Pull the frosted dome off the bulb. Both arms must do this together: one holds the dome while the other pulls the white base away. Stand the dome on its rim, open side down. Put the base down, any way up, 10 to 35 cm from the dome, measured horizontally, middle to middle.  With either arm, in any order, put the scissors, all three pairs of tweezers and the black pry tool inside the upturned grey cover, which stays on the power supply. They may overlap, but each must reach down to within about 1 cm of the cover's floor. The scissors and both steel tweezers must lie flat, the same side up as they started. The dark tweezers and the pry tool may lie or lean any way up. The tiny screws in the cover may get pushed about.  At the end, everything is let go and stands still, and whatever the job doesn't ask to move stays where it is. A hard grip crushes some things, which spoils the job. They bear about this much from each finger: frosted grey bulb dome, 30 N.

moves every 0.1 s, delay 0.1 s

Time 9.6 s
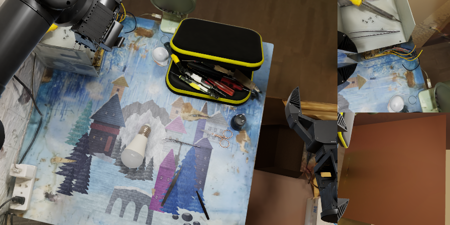C575 R577686316501522598600498500094e570686173 L464707345485597521586523455017e428633280

L531485435484512514500e516466511
L523483435485510516500e517456511
L517493434491504513500
L514498439499500510500
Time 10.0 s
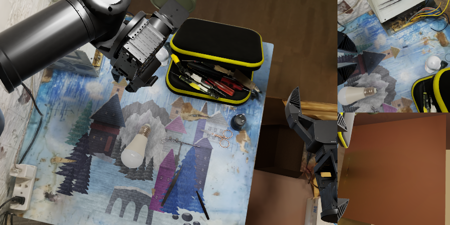C575 R577686316501522598600498500094e570686173 L477702318472596503576524440017e433623283

L515507435504496505506e486480498
L517512436509493502506e487488497
L519521437511492497506
L521527439510492493500
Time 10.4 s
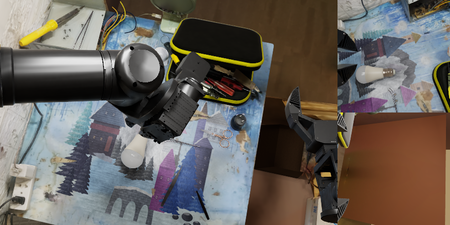C575 R577686316501522598600498500094e570686173 L485705294466594510579534450021e430617283

L524538443504494488500e500520499
L527546449500496484500e503522499
L526550462495500483500
L525554466490503482500
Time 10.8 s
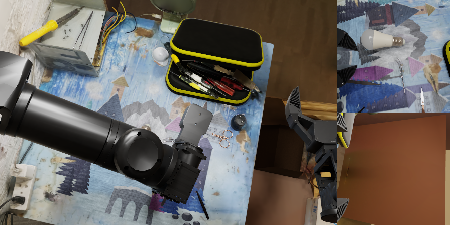C575 R577686316501522598600498500094e570686173 L496721274485598513589520458023e429624282

L516544482492502487500
L506535490495501492500
L502518497498500496500
L497507497
